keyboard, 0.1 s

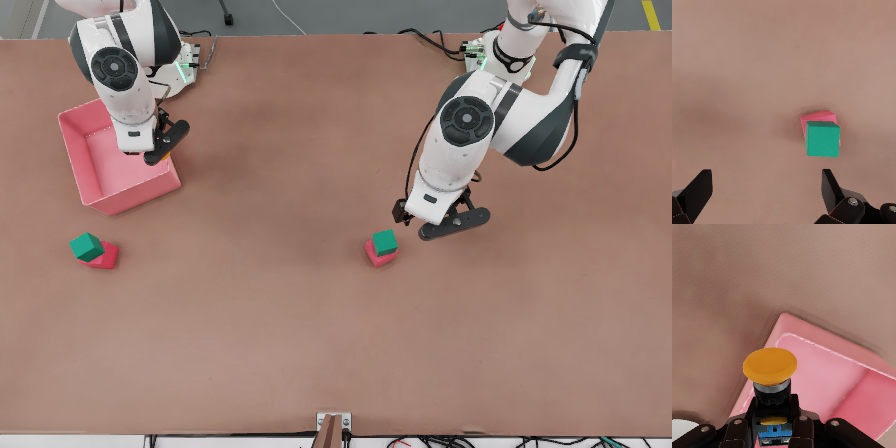R -477 861 518, -30 94 15, -57 -5 -82, 29. L 178 807 302, 4 100 -2, -96 3 -27, 89. Camera 1062, -2 94 33, 100 2 0

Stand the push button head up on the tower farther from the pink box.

R> d27 s10 k1 q4 l1 x29 L> d9 r9 w4
